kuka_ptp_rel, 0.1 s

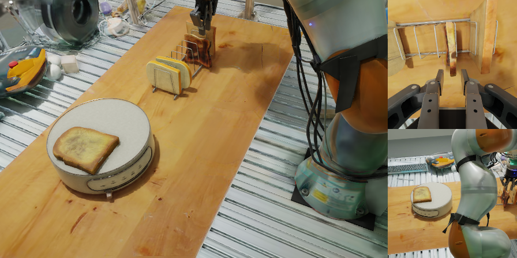R joints -9 43 -40 -75 28 71 -42, 519 -327 149, 0 0 -100, -11 -99 0, 31. Camera 99 568 744, 32 -59 -74, -90 -44 -4

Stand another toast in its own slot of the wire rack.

PTP_REL {A1 0.01, A2 0.34, A3 -0.04, A4 -0.27, A5 0.35, A6 -0.52, A7 0.62}
GRIP(29.9)
